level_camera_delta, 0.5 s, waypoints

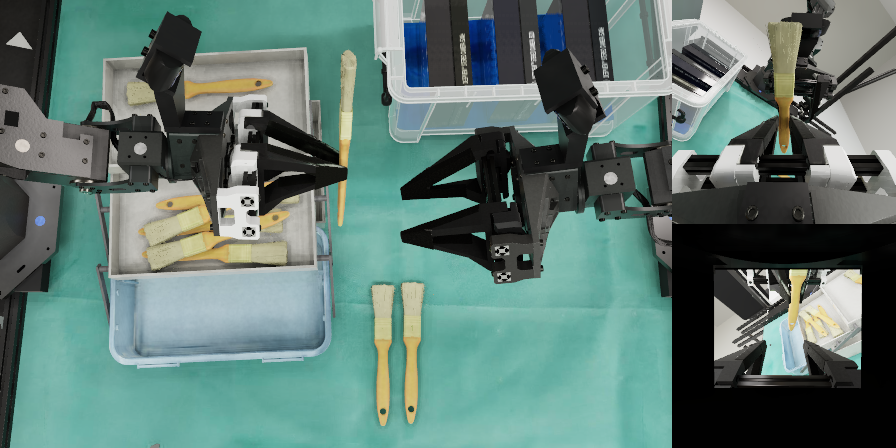R 55 542 114, -98 21 -7, 6 58 81, 48. L -15 523 151, 100 9 0, 6 -63 -78, 12. Camera 799, -2 98 18, 100 2 0

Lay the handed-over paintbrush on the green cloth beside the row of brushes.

R491497513493507514501 L514498498497500491488
